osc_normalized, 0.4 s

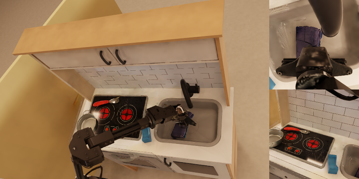R 292 -286 96, 18 -2 -98, -21 -98 -2, 9. Camera 6 -499 914, 41 43 -80, 21 -90 -38

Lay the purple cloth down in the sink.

[-0.001, -0.116, -0.154, 0.001, -0.001, -0.006, 1.00]
